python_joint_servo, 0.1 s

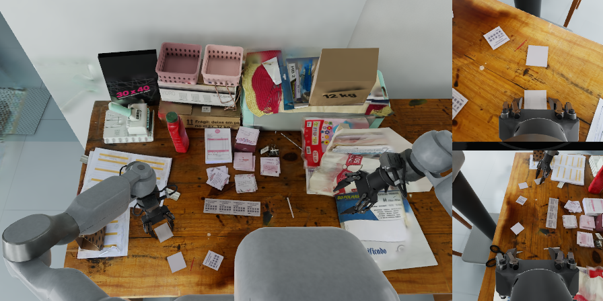R joints 61 9 -93 101 35 -11 -83, 378 -282 293, -6 49 -87, 99 12 0, 71. L joints -6 -39 69 -83 8 -30 67, 377 250 11, -29 -17 -94, -49 87 0, 60. Camera -20 52 1297, 49 -1 -87, -1 -100 1
right.servo_j([1.068, 0.149, -1.623, 1.771, 0.604, -0.199, -1.443])
right.gripper.move(0.071)
left.servo_j([-0.106, -0.682, 1.202, -1.447, 0.142, -0.529, 1.163])
left.gripper.move(0.060)

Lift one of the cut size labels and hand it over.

right.gripper.move(0.070)
left.servo_j([-0.105, -0.684, 1.202, -1.445, 0.143, -0.529, 1.162])
left.gripper.move(0.042)
